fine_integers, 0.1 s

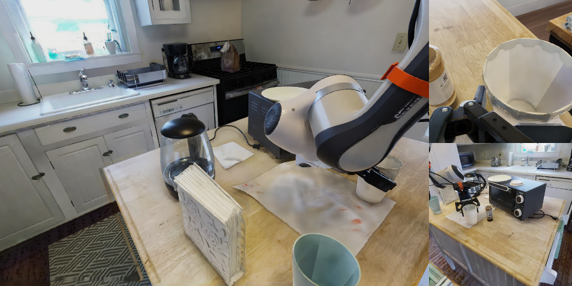R 383 -91 72, -46 -71 -53, -84 54 1, 87. Camera 297 484 422, 70 -53 -48, -62 -78 -6
38326,-9062,7250,10525,-19141,5762,8680

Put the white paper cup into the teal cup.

38343,-9047,7231,10525,-19134,5765,7912
